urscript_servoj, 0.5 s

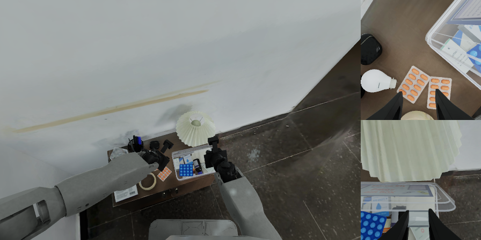R joints 16 -6 18 95 -4 -34 -6, 469 -76 189, 68 15 -71, 23 -97 1, 22. L joints 25 44 -75 -86 57 36 -18, 455 165 114, 33 -15 -93, -59 -81 -8, 37. Torso joints -340. Base. Camera 159 59 1020, 51 1 -86, 1 -100 -1
servoj([0.2733, -0.0978, 0.3139, 1.6658, -0.0716, -0.5955, -0.1134]) # right
rq_move(192) # right
servoj([0.4437, 0.7617, -1.3090, -1.5010, 0.9961, 0.6200, -0.3118]) # left
rq_move(150) # left
set_torso([-0.340])
set_base([0.000, 0.000, 0.0000])

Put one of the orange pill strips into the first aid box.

servoj([0.2735, -0.0993, 0.3188, 1.6607, -0.0703, -0.5933, -0.1099]) # right
rq_move(205) # right
servoj([0.4309, 0.7582, -1.2780, -1.4868, 1.0454, 0.6372, -0.3424]) # left
rq_move(122) # left
set_base([0.000, 0.000, -0.0004])
